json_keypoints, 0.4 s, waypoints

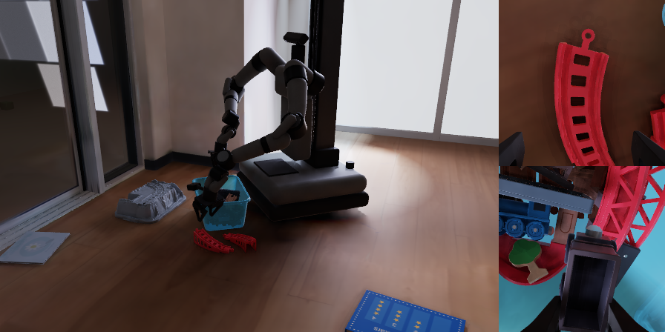R 387 -61 191, 19 16 -97, 98 -2 19, 25. L 527 252 131, 14 -22 -96, -86 -50 -1, 61. Base. Camera 887 1774 908, -32 -88 -34, -94 34 0
{"right": {"points": [364.1, -79.8, 307.0, 365.0, -60.5, 186.5, 408.8, -61.4, 194.9]}, "left": {"points": [510.4, 278.8, 246.4, 492.2, 231.9, 130.1, 562.5, 272.8, 131.1]}, "base": [0.0, 0.0, 0.000]}

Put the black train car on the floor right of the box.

{"right": {"points": [346.5, -146.6, 325.6, 358.5, -123.2, 208.1, 378.0, -126.8, 211.0]}, "left": {"points": [515.2, 236.5, 277.8, 479.7, 192.6, 166.0, 545.0, 221.1, 157.1]}, "base": [0.0, 0.0, 0.004]}
